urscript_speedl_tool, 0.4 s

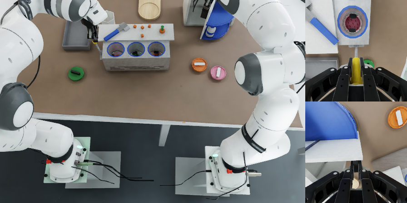R 261 867 831, -13 99 6, -44 -1 -90, 11. L -250 873 656, -3 100 -4, 1 -4 -100, 18. Camera 1094, 1 93 37, 100 -1 0

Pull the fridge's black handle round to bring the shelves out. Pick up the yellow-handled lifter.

speedl(in_tool([-0.071, -0.030, 0.014, 0.16, -0.17, 0.68]), a=5) # right
rq_move(254) # right
speedl(in_tool([0.000, -0.001, 0.000, 0.00, 0.00, 0.02]), a=5) # left
rq_move(254) # left
